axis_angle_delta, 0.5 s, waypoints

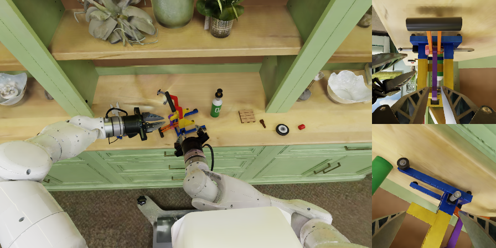R 477 29 71, 88 8 -46, -30 84 -44, 75. L 514 133 102, 27 -92 -30, 96 28 -1, 16. Camera 85 53 809, 50 -2 -87, -5 -100 0

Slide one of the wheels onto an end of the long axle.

right position: 2.6 -19.3 -0.6; rotation: 0.14 0.91 0.39 20.7; gripper: 7.6
left position: 0.0 0.0 0.0; rotation: -0.15 -0.15 0.98 0.1; gripper: 1.5
